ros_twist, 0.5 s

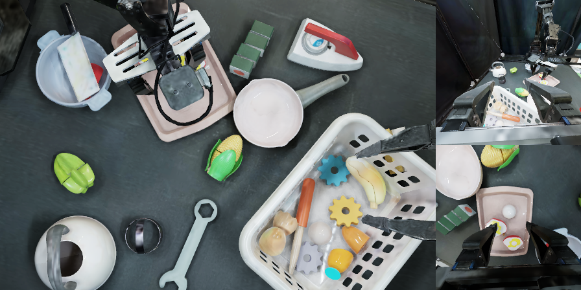R -16 -108 61, 17 18 -97, 73 -69 0, 61. L 83 179 251, 31 -95 -10, -95 -30 -7, 62. Camera 161 27 756, -14 -4 -99, -30 95 0

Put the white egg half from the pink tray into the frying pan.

right_twist: {linear: {x: -0.001, y: -0.001, z: 0.001}, angular: {x: 0.01, y: 0.00, z: 0.00}}
right_gripper: {position: 0.062}
left_twist: {linear: {x: 0.000, y: 0.000, z: 0.000}, angular: {x: 0.00, y: 0.00, z: 0.00}}
left_gripper: {position: 0.062}
